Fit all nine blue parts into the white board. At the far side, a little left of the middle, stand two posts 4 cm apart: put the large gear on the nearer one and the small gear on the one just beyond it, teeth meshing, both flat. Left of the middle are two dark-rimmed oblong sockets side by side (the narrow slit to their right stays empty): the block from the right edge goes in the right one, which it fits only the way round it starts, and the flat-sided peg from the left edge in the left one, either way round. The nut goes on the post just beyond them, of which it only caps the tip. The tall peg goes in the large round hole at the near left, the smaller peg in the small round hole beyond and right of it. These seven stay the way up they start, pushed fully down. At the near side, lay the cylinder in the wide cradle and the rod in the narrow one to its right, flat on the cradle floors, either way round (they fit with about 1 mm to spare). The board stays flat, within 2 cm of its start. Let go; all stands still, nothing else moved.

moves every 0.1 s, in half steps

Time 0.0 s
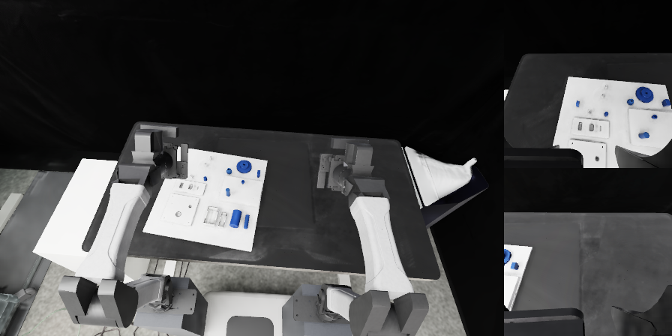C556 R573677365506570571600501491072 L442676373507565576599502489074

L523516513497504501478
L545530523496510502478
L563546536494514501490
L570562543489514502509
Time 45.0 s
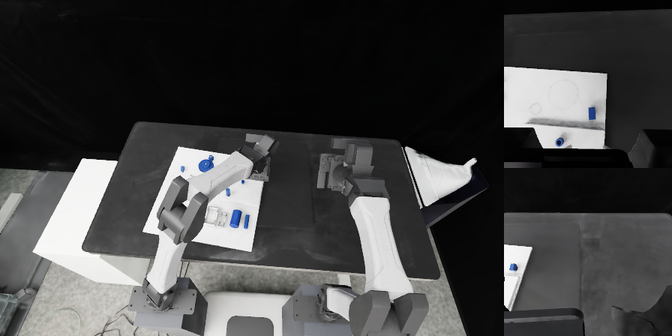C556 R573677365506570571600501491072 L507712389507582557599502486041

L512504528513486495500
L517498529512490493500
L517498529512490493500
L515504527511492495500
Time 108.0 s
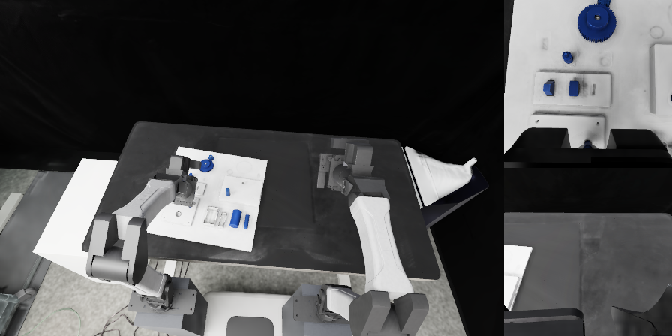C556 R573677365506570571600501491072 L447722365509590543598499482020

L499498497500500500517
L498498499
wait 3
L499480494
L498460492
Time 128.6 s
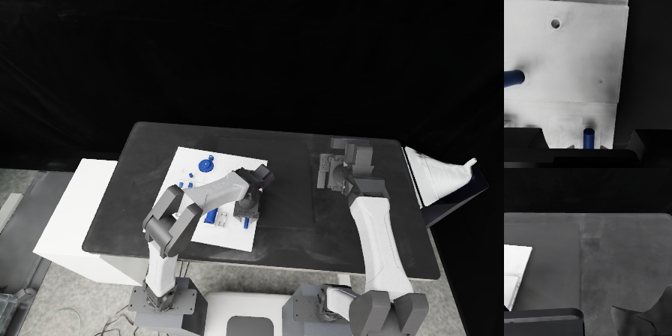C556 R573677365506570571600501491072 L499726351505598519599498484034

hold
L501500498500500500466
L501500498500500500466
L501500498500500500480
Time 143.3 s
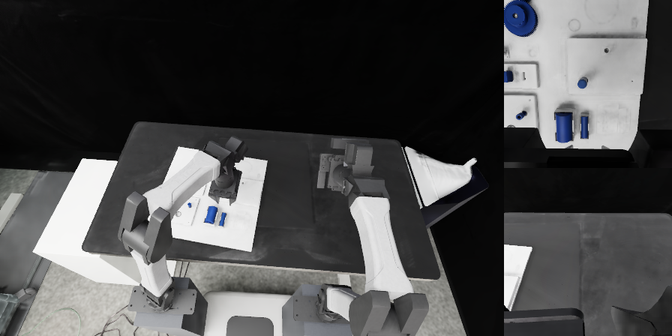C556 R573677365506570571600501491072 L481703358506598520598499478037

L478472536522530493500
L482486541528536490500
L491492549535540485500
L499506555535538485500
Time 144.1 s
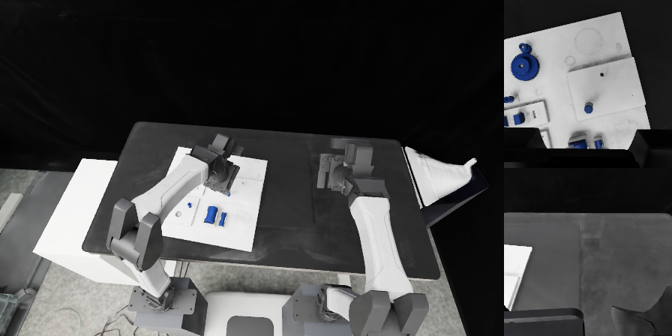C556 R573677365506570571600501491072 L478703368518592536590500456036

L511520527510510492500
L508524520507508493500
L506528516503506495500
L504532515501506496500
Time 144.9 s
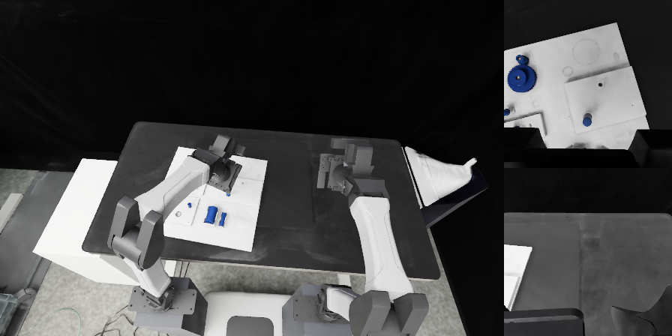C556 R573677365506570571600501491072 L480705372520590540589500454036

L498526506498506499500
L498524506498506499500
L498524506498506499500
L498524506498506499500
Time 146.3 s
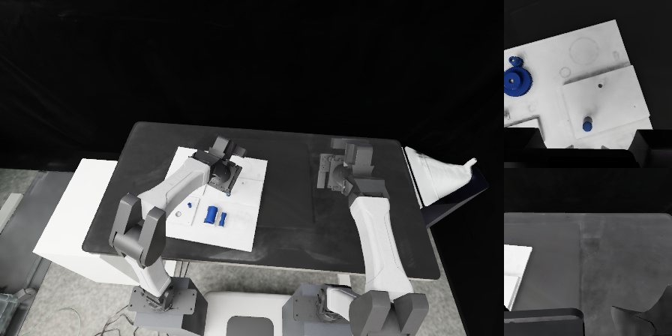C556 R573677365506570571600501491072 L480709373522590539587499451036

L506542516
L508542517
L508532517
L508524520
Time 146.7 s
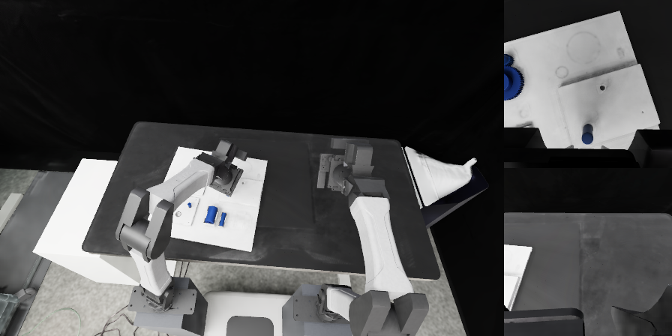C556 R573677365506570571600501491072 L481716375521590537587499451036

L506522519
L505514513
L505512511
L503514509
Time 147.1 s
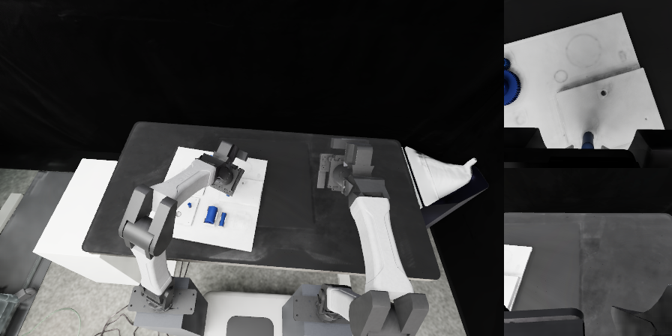C556 R573677365506570571600501491072 L482718376522590538587499452036

L503518509
L503520509
L504518508
L503512507
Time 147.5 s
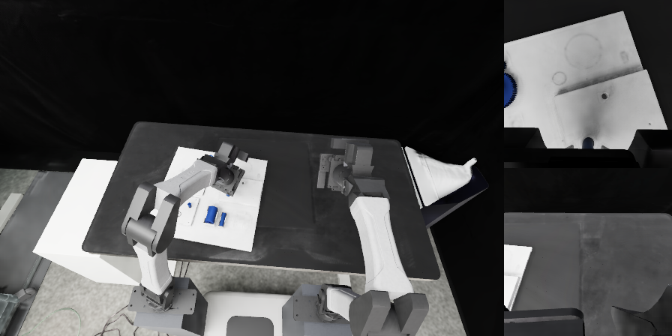C556 R573677365506570571600501491072 L482721378522590538587499452036

L502506504
hold
hold
hold
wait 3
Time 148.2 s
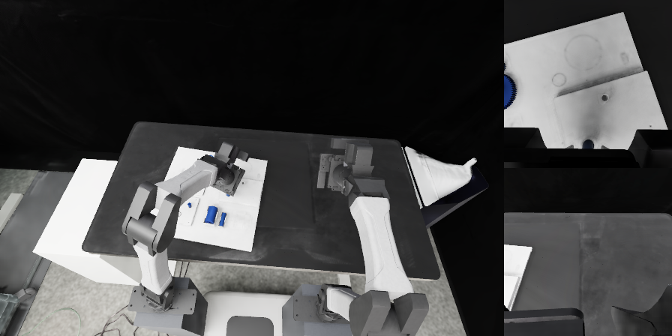C556 R573677365506570571600501491072 L482721378522590538587499452036

hold
hold
hold
hold
L500500500501500498463
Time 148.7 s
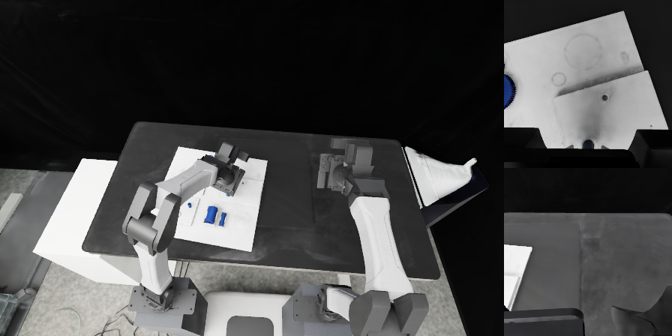C556 R573677365506570571600501491072 L482721378522590538587499452029

L500500500501500498463
L500498500501500498478
L500498500500500500487
L500498500500500500487
L500498500501500498487
L500486500
L500474500
L500456500
L500438500
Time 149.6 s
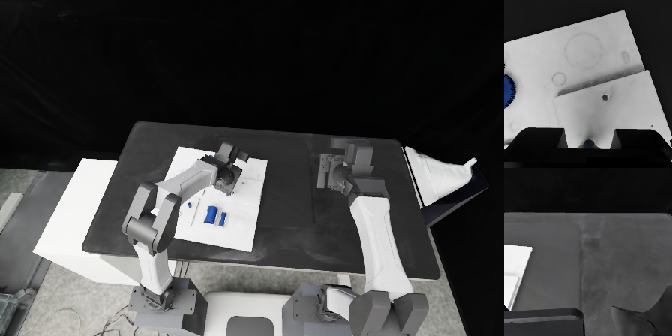C556 R573677365506570571600501491072 L482721378522590538587499452013

L500422500
L500410500
L473414486501492498490
L446418473503484499490
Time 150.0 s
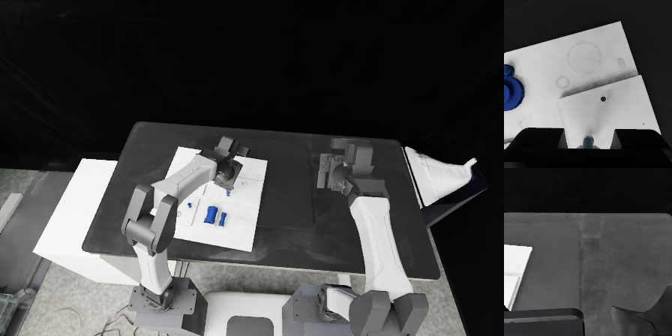C556 R573677365506570571600501491072 L481714378522590538588499452013

L422434459503474499490
L410452451500470500490
L408474444496468502490
L431484455496474502490
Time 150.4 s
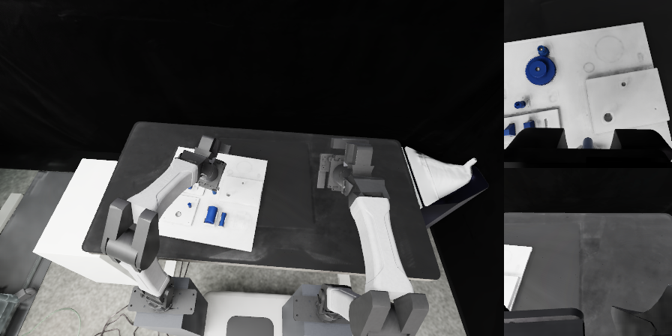C556 R573677365506570571600501491072 L469709373518589542593498464013

L432486458496472502490
L427480457499470502490
L413478453499466502490
L429476461501472503490
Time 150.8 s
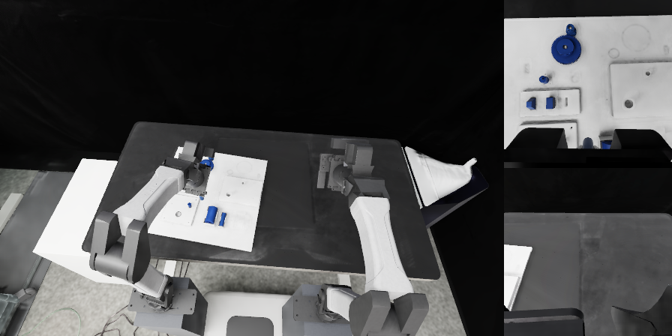C556 R573677365506570571600501491072 L458709368513590542597497476013

L429482461501474503490
L429488459501472503490
L416492452499470502490
L436488463501476503490
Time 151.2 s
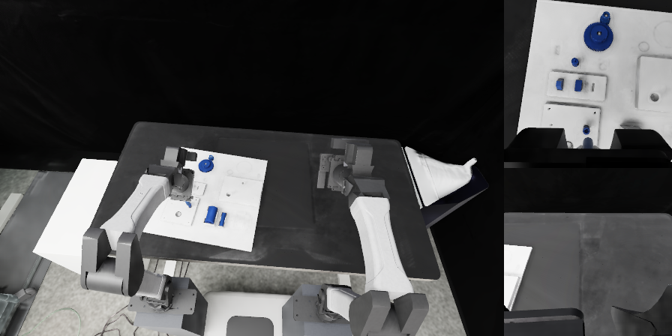C556 R573677365506570571600501491072 L446709363507590544599497489013

L450496471501486503490
L463508472501494503490
L463516472
L471506485
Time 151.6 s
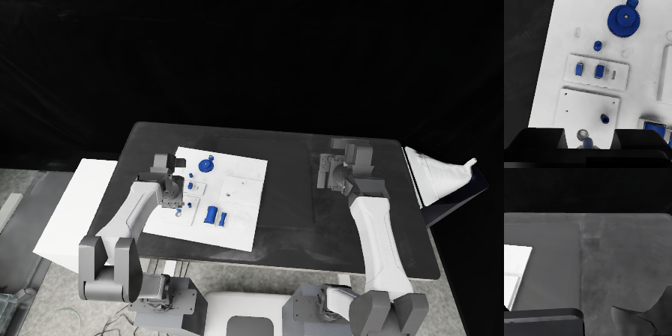C556 R573677365506570571600501491072 L439714357503592540600498496013

L486500500509502501490
L496496509512504501490
L498500511512504501490
L496494509510504500490
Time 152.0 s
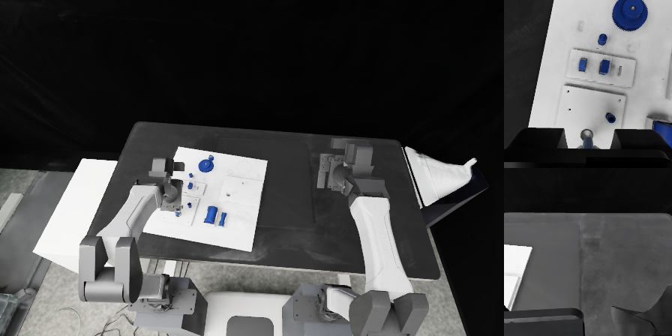C556 R573677365506570571600501491072 L438717357503591540600498495013

L498494511510502500490
L498494511510502500490
L500500507509502501490
L500502507507502500490
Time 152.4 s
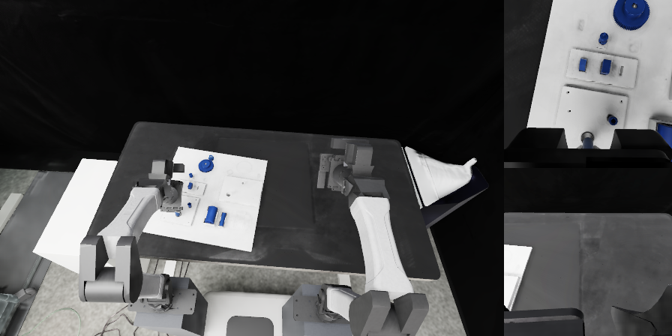C556 R573677365506570571600501491072 L438718357504591541600498495013

L499498509507502500490
L500492510507502500490
L500490510506502502490
L500490507
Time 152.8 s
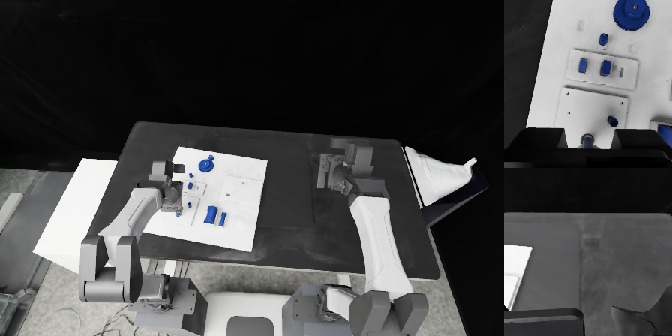C556 R573677365506570571600501491072 L438719358504590543600498495013

L499490504
L499490504
L499490504
L499490504
L499490504
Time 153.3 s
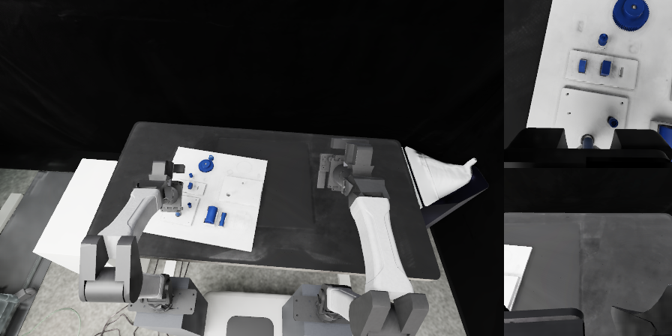C556 R573677365506570571600501491072 L438719358504590543600498494013

L499490504
L499490504
L501492503
L501494503
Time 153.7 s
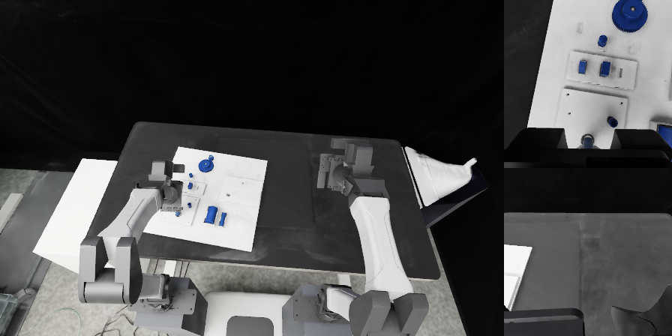C556 R573677365506570571600501491072 L438718358504590543600499494013

L501496503
hold
hold
hold
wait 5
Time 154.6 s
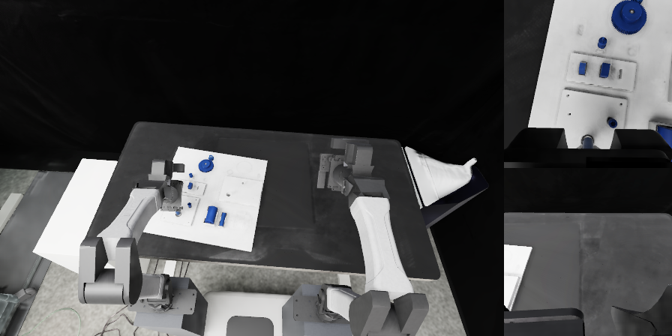C556 R573677365506570571600501491072 L438718358504590544600499494013

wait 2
L499504497
L499508497496500499490
L499512497
L501516496493500500490
L502520494491500499490
L500524493488500499490
L500530493490500500490
L500534493491500499490
L500528493493500500490
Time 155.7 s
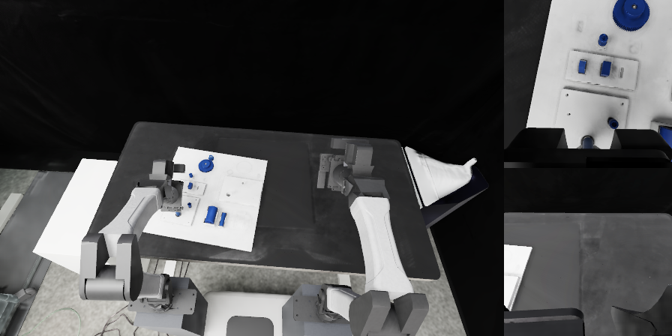C556 R573677365506570571600501491072 L438719358504591542600499494013

L500532493
L501538491493500500490
L501540488493500500490
L500546486493500500490
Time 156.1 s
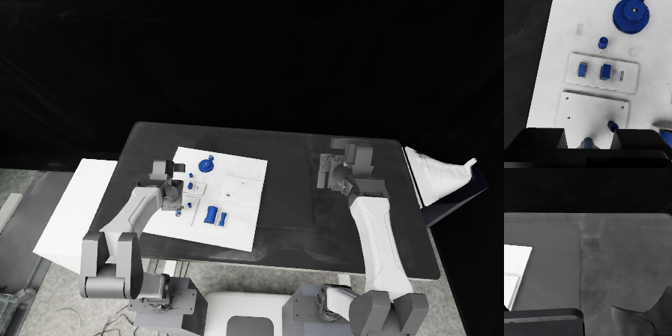C556 R573677365506570571600501491072 L438720359504590543600499494013

L500550483491500499490
L500552483491500499490
L502552482491500499490
L502552482491500499490
L501552481490500500490
L501552481490500500490
L501552481490500500490
L500552483490500500490
L500552483490500500490
L500552483490500500490
L500538486490500500490
L500526490490498500490
L499514494490498500490
L498500499490500500490
L499490497493500500490
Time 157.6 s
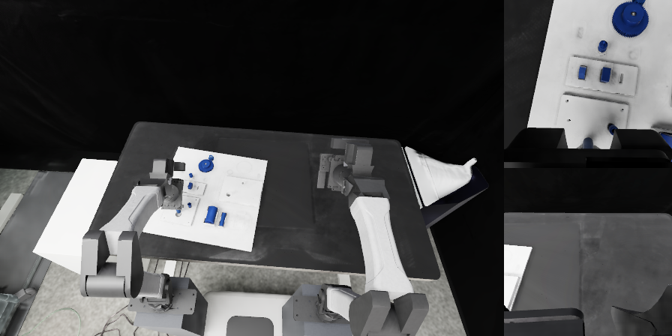C556 R573677365506570571600501491072 L438719361504590544600499494013

L500482493493500500490
L500482483493500500490
L499480480494500501490
L500476478
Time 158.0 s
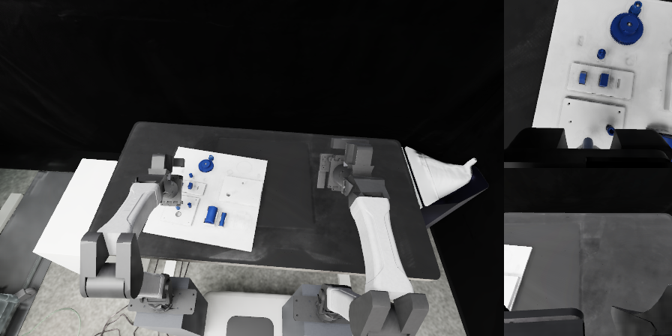C556 R573677365506570571600501491072 L438715362504589545600499494013

L499472480498500499490
L499484480
L499502477
L500516478493500500490
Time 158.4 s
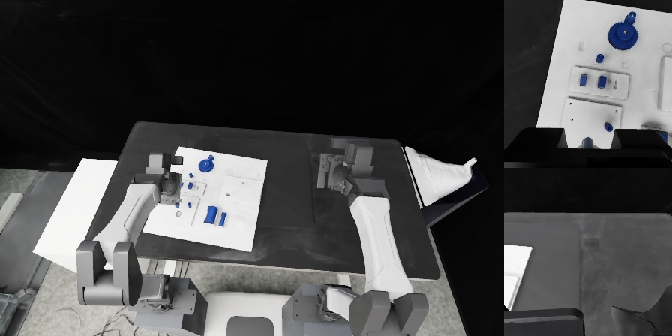C556 R573677365506570571600501491072 L438711361504588547600499494013

L500526478492500502490
L500530478492500502490
L500536478490500500490
L497540479493500500490
L497538483493500500490
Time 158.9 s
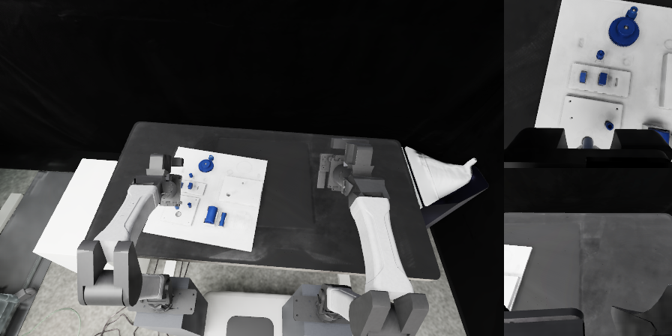C556 R573677365506570571600501491072 L438713360504589546600499494013

L500534486
L501526488
L500526490
L499526487
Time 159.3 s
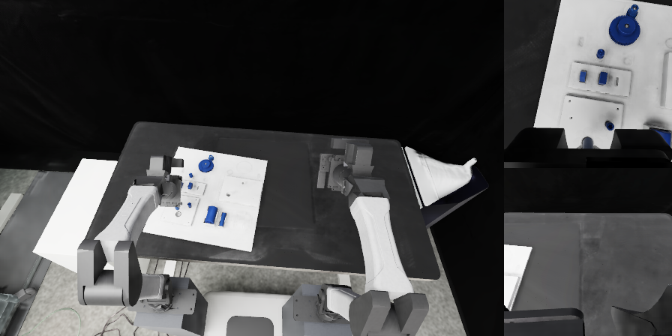C556 R573677365506570571600501491072 L438713360504588546600499494013

L500526486
L501522488
L500514493
L501508498
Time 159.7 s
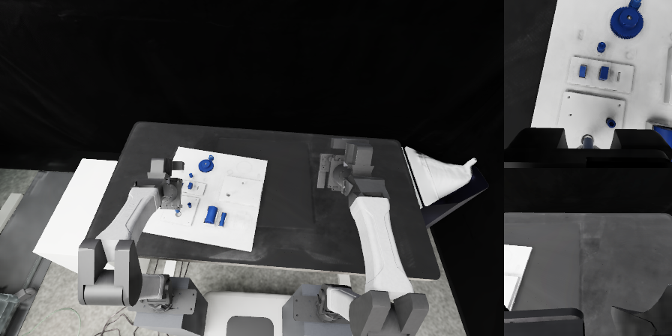C556 R573677365506570571600501491072 L438716359504589545600499494013

L501506498
L501506498
hold
hold
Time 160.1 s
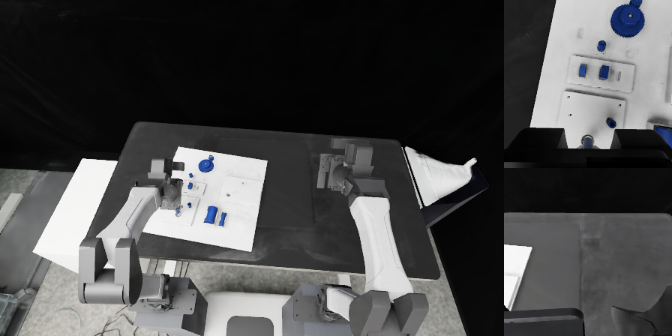C556 R573677365506570571600501491072 L438716359504590544600499494013

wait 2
L498504499
L499508497497500501490
L499512497494500501490
L499514497493500500490
L499512497494500501490
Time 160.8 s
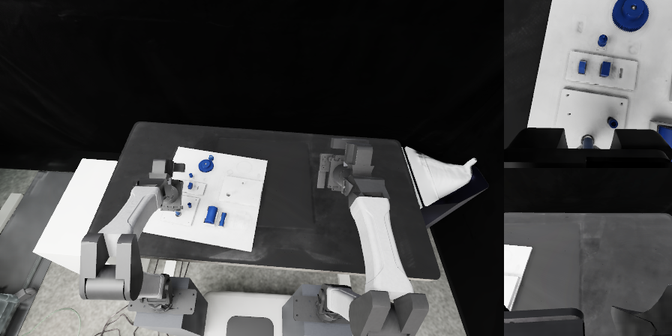C556 R573677365506570571600501491072 L438719358504591541600499494013

L501510498496500499490
L501510498496500499490
L499512497494498501490
L499514497
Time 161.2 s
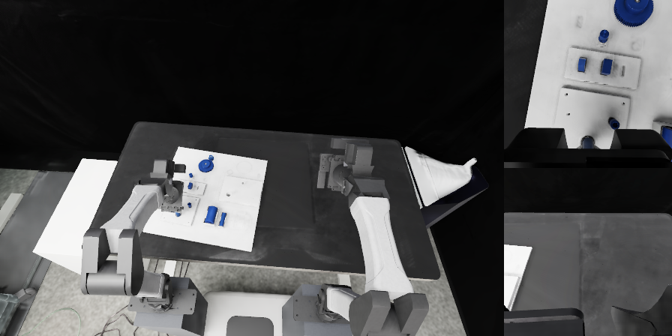C556 R573677365506570571600501491072 L438721358504592539600499494013

L499518497
L499514497
L499516494
L499518494
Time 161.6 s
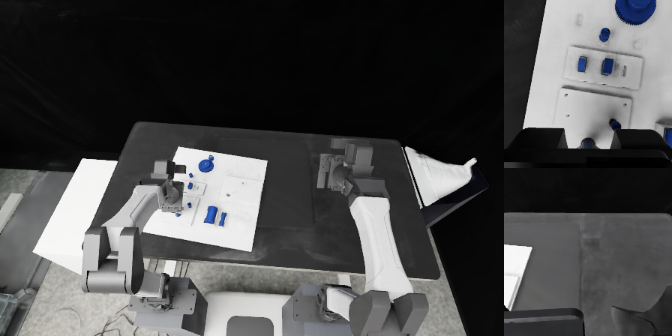C556 R573677365506570571600501491072 L438722358504592539600499494013

L499520494
L499526494
L499532494
L499534494
L500500500500500500490
hold
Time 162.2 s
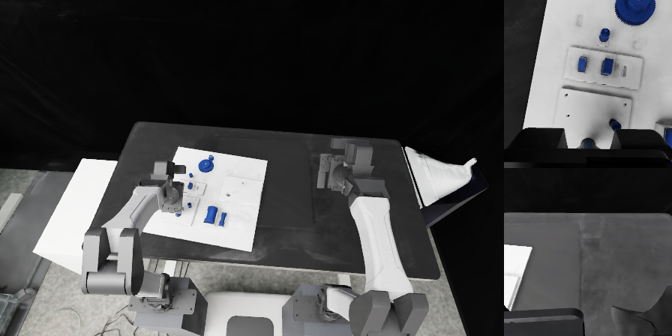C556 R573677365506570571600501491072 L438722358504592540600499494013

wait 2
L500486500
L500472500
L500474500500500500520
L500474500500500500520
L500476500500500500519
L500476500
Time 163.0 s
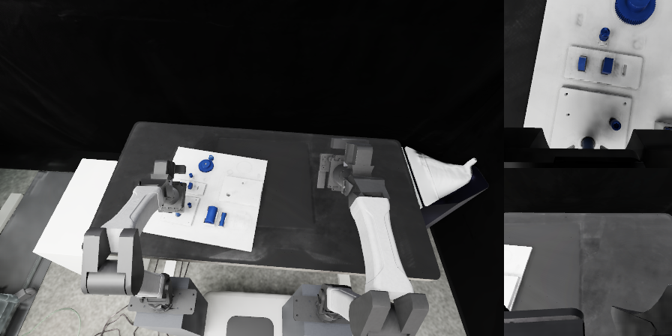C556 R573677365506570571600501491072 L438722358504592539600499494033

L501476503
L499476504
L501462503
L501452496
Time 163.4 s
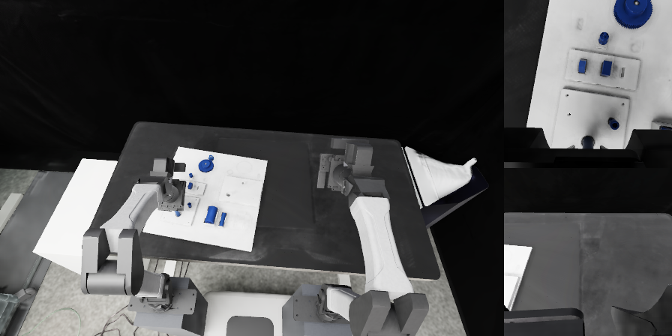C556 R573677365506570571600501491072 L438719358504592539600499494033

L501434488
L499422484
L499416480
L500418476
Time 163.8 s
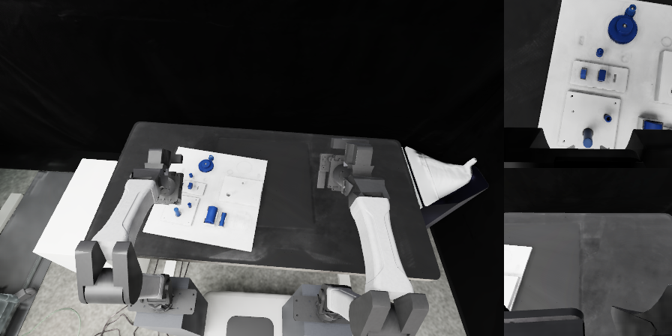C556 R573677365506570571600501491072 L438706359504591542600499494033

L506426470497502501500
L511432466498504499500
L526426472501512498500
L541416479506518499500
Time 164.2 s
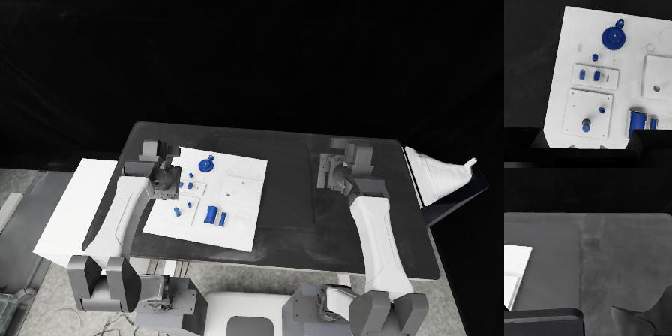C556 R573677365506570571600501491072 L439694357505590544600499491033

L544420489508520498500
L538432487506518499500
L522462486501510498500
L511484483498506499500
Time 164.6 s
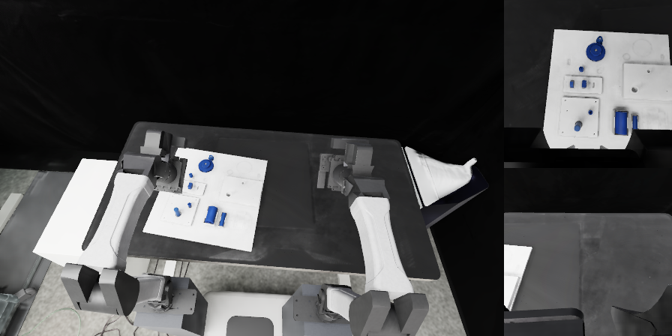C556 R573677365506570571600501491072 L444683358509587548599500483033

L506500485
L506502487
L506500492
L507500493
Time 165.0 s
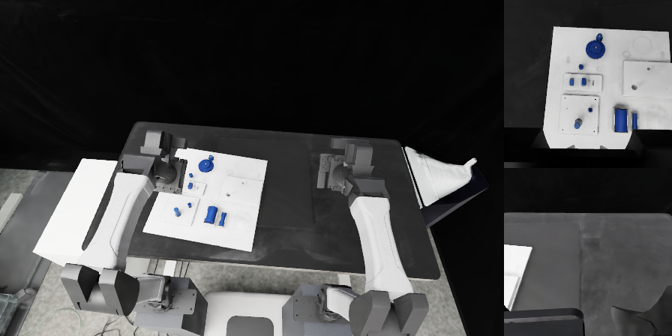C556 R573677365506570571600501491072 L445683357508588547599500483033

L506500495
L506500495
L502502497
L501504498
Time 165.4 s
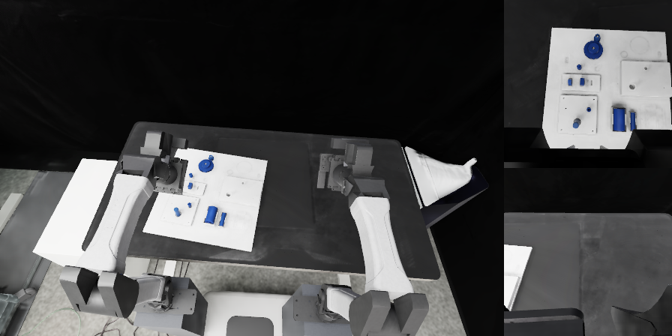C556 R573677365506570571600501491072 L445682356510587548598499482033

L501504498
L499504497
L498504499
L498504499
L498504499
L498504499
L498504499
L498504499
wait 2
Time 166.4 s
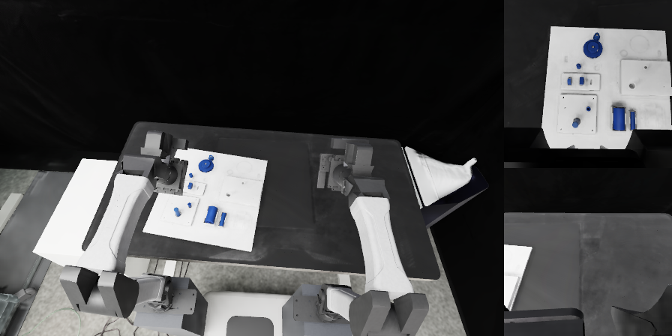C556 R573677365506570571600501491072 L445683356510588547598499482033

hold
hold
hold
hold
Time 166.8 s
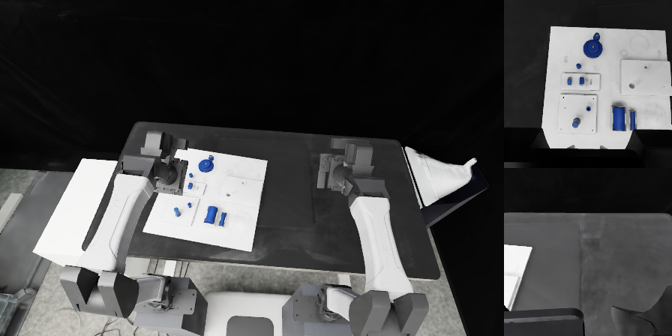C556 R573677365506570571600501491072 L445683356510588547598499482033

hold
hold
hold
hold
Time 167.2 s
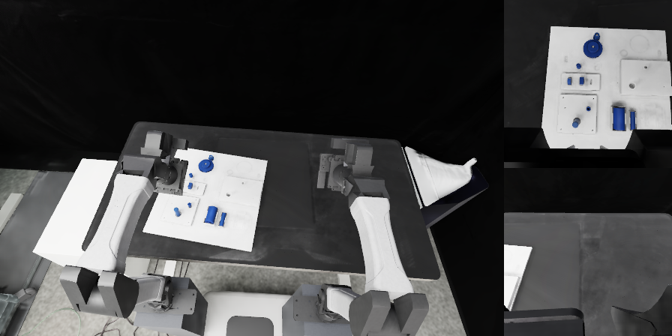C556 R573677365506570571600501491072 L445683356510588547598499482033

hold
hold
hold
hold
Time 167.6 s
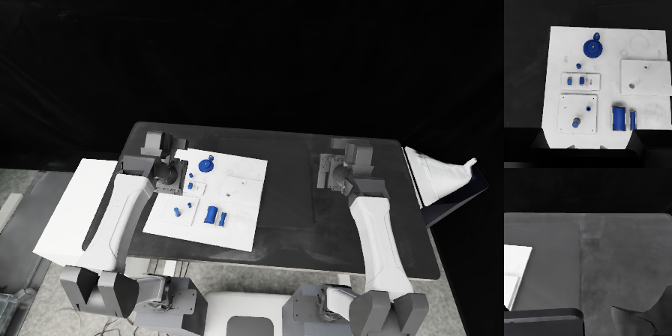C556 R573677365506570571600501491072 L445683356510588547598499482033

done
